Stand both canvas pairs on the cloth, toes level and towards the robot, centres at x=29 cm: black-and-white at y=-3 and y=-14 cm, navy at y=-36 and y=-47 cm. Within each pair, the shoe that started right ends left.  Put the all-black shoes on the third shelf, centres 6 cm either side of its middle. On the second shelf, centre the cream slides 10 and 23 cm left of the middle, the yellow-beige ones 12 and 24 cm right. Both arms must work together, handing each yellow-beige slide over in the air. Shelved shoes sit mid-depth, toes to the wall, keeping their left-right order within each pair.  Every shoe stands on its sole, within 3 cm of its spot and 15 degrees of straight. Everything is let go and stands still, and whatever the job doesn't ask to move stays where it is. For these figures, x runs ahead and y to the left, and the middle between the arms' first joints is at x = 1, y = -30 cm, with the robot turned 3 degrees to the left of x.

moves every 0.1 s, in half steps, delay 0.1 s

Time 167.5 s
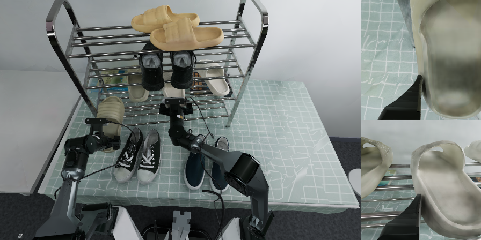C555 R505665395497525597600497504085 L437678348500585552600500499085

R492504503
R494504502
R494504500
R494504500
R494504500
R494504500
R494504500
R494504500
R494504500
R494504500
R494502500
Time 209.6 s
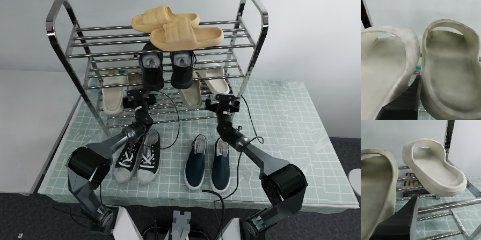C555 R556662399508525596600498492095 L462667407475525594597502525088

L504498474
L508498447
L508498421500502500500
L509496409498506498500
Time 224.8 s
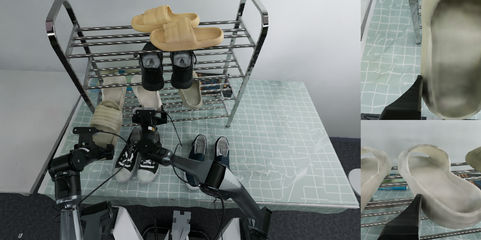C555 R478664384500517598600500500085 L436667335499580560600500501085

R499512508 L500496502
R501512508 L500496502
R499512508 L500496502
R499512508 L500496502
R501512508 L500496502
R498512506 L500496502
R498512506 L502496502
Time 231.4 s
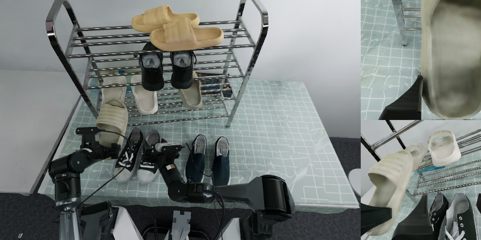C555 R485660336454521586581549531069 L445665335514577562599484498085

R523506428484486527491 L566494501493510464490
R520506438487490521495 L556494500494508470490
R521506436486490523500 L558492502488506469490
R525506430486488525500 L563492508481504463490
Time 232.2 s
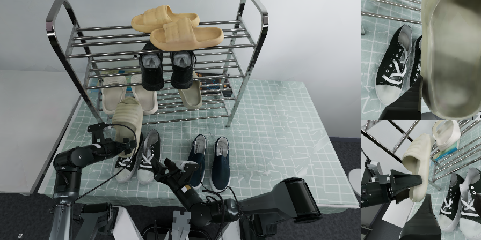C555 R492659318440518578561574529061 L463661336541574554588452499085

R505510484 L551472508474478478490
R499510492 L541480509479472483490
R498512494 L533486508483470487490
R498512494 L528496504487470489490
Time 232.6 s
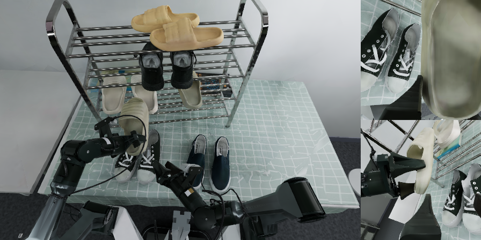C555 R493658316439518577558576528061 L472657336543575550580443517085

R498512494 L526502502489472491490
R498512496 L528508500491472491490
R498512496 L528510498493474492490
R498510496 L518510501498482496490
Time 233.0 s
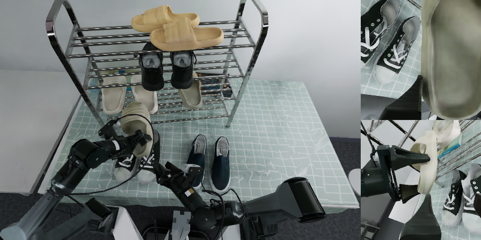C555 R493659316439518577558576529061 L477657334542575551572438531084

R498508496 L512516503498486498490
R498508496 L510518501498490500490
R496508496 L512518499498490500490
R496506496 L512518501498492500490
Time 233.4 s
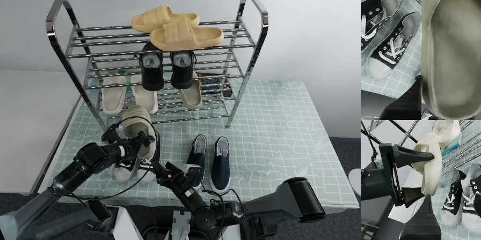C555 R493659316439518577558576529061 L479658333541574553567436538084

R496506496 L506514504500494502490
R496506496 L506514504500496504490
R498506498 L508516503500494504490
R498506498 L510518503498494504490
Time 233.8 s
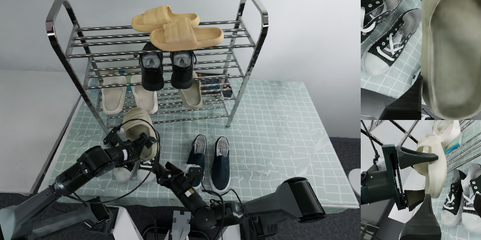C555 R493659316439518577558576529061 L481659332541574554565435540084

R498506498 L506516504498496504490
R496506498 L502512506
R498506498 L498508506502500506490
R498506498 L498508506502500506490
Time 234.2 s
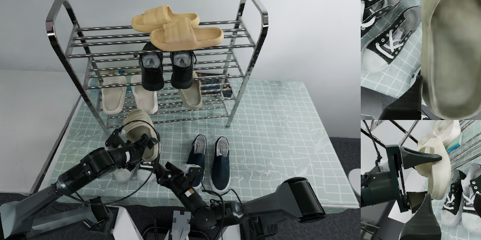C555 R493659316439518577558576529061 L482660332540574554563435543084

R498506498 L498508506503500508490
R496504498 L498508506501502508490
R496504498 L496506506500502506490
R498504498 L496508506501502508490
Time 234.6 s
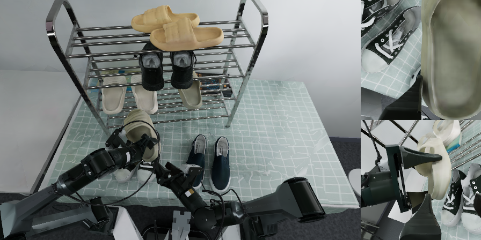C555 R493659316439518577558576529061 L482660332540574554563435542084

R498504498 L498508506500502506490
R496504498 L498506506500502506490
R496504498 L498506506500502506490
R498504498 L498506506501502508490
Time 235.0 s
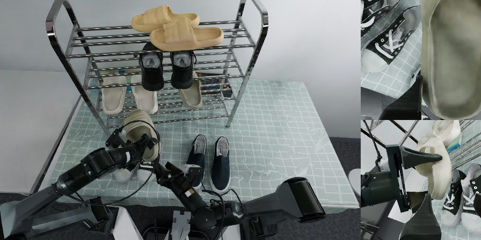C555 R493659316439518577558576529061 L482660332540574554563435542084

R498504498 L498506506501500508490
R485500511498506498500 L498506506501500508490
R474496524496512500500 L496506506502500506490
R465496539494514500500 L496506506502500506490
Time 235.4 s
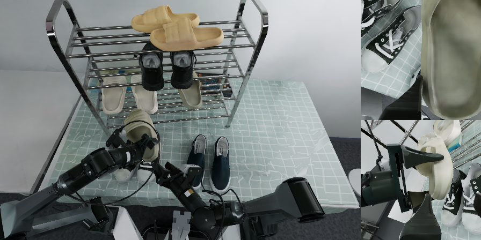C555 R491658316439518578559576528061 L482661332540574554563435543084

R467500546494514500500 L496506506500500506490
R479504536496508500500 L498506506501502508490
R478508530 L498506506501502508490
R478510526 L498506504500502506490
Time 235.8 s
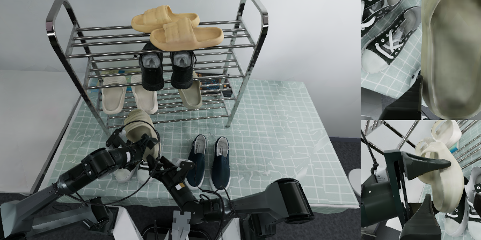C555 R488658322444519581560576524061 L482661332540574554563435543084

R476508526 L496504504502502506490
R479504520 L496504504502502506490
R481502517 L498506506501502508490
R483502517 L498508506501502508490
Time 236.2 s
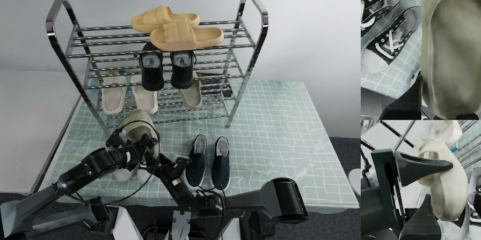C555 R485660326445519581560576523061 L482661332540574554563435543084

R483502517 L498506506501502508490
R483504517 L496506504500502506490
R483504517 L496506504500502506490
R485502513 L498506504500502506490
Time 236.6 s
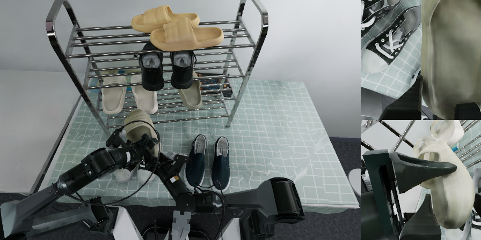C555 R484660328445519581560576523061 L482661332540574554563435543084

R488500507 L498506506501502508490
R492500505 L498506506503502508490
R492500505498500500460 L496504506502500506490
R492500505498500500460 L496504506502500506490
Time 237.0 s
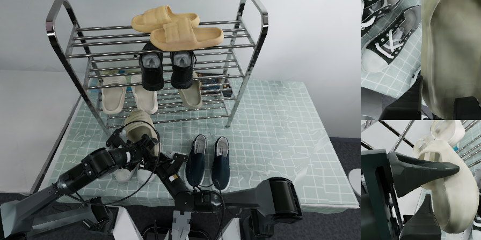C555 R483660329444519581560576523046 L482661332540574554563435542084

R494500504498500500460 L496506506500500506490
R494502502498500500473 L498506506501502508490
R494500502498500500475 L498506504501502508490
R494500502498500500475 L498506504500502506490
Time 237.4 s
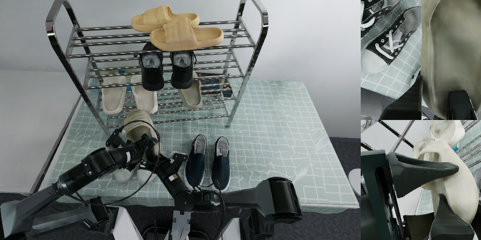C555 R483660329445519581560577523026 L482661332540574554563435543084

R494500502498500500475 L496506504500502506490
R494500502 L496506504500502506490
R494500502 L498506504500502506490
R494500500 L500508504501502508490
R494500500 L500508504500502506490
R496500500 L500506504500502506490
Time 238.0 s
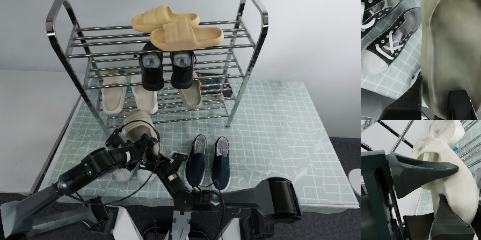C555 R483660329445520581560577522026 L482661332540574555563435542084

R496500500 L500506502500502506490
R496500498 L500506502500502506490
R496500498 L500506502500502506490
R496500498 L500506502500502506490
R496500498 L500506502500502506490
R496500498 L500508502498502506490
R496500498 L500508502498502506490
L500508502498502506490
L500506502
L500506502500502506514
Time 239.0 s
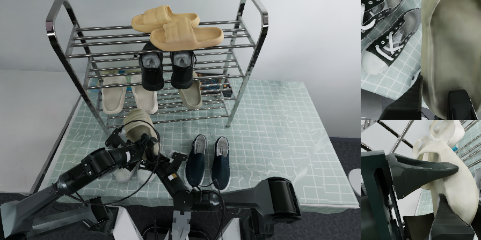C555 R482660329445520581560577522026 L482661332539574555563435542084

L500506500500502506512
R500496498502500502490 L491486487498502504508
R504492500 L478466472
R506492500504500504490 L468446476504502506500
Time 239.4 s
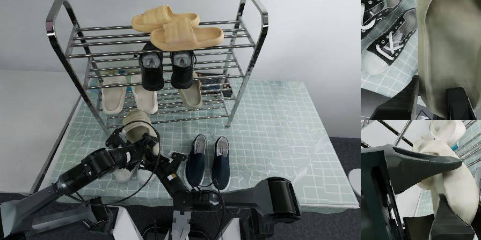C555 R482661329444521581560577522026 L482659330540574554564436541095

R506490500506502504490 L457428487512504505500
R506492500506502502490 L460450497511502507500
R523490486510502503490 L457456515517502517500
R538486471513502507490 L450458532524498522500
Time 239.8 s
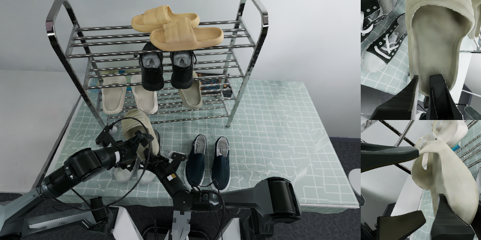C555 R481661328443519580559577523026 L478648329542570558564432535095

R542482471515504509490 L450460536526498522500
R565476485509506519490 L449464544526494528500
R586476498504508528490 L448468552526492532500
R579478504502508528490 L457476545520490529500
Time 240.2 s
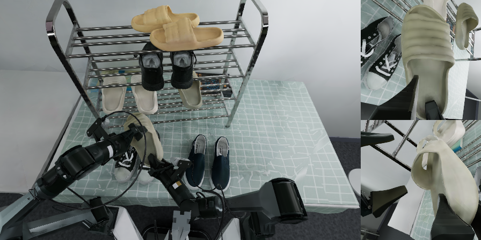C555 R489660324442514580555580526026 L471640335535563569570433526095

R579478516498508530490 L459484547516490531500
R582478524496506532490 L464490553513488535500
R582480528494506530490 L464496555511488537500
R587482536494506530490 L456504555509490537500
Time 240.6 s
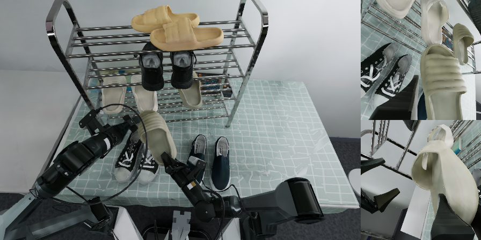C555 R500658326442508581542588521026 L465636342522560577577441524095

R589486536494506529490 L448510554507490538500
R591488536492504531490 L444514556505492540500
R591490536494504529490 L437522551503496538500
R591490534496504526490 L429530545501498538500
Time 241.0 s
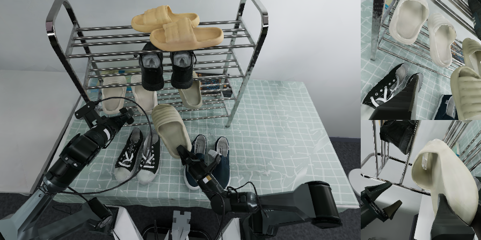C555 R514657332443504582528595514026 L456636351507558581585454526095

R591490532498504524490 L425536542501498538500
R592488527500506524490 L424538532503500536500
R592488525500508522490 L423536524502500534500
R592486523502508522490 L425536517502500534500
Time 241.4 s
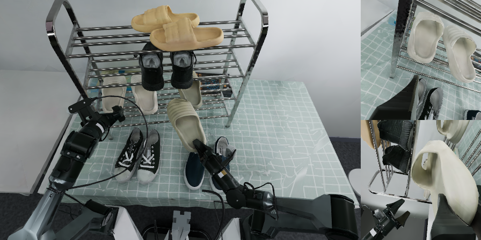C555 R528656338446500584516598510026 L443642357494556583591470527095

R563488513501506516490 L451522510502502524500
R561492512501508514490 L452518499504502524500
R573494515501512514490 L445520492506500526500
R588496518501516516490 L435524487508498529500
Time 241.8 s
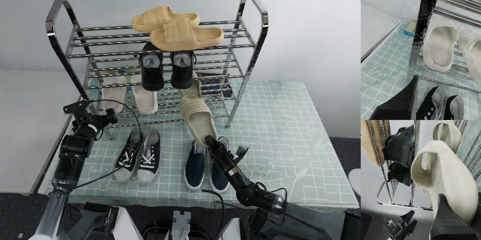C555 R539656342450498587509599508026 L434645358487552585595481526095

R588500524499516514490 L438526476510498533500
R582504530497518512490 L443524466513498535500
R564506527497514510490 L458520467510498531500
R553504538497512508490 L467520462510496531500
